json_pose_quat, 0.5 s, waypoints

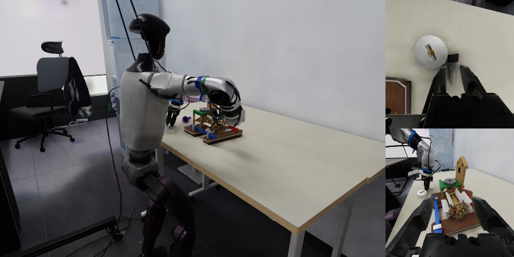R 281 -91 149, 31 94 -14, 95 -32 -1, 67. L 202 194 20, -31 7 -95, -10 99 10, 23. Camera -405 -848 424, 55 76 -33, 81 -59 0
{"right": {"position": [0.281, -0.091, 0.149], "rotation": [0.386, -0.614, -0.439, -0.530], "gripper": 0.067}, "left": {"position": [0.202, 0.194, 0.020], "rotation": [0.154, 0.057, -0.985, -0.044], "gripper": 0.023}}

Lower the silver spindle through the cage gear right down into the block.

{"right": {"position": [0.282, -0.091, 0.149], "rotation": [0.386, -0.615, -0.439, -0.530], "gripper": 0.068}, "left": {"position": [0.200, 0.195, 0.014], "rotation": [0.152, 0.057, -0.986, -0.044], "gripper": 0.000}}
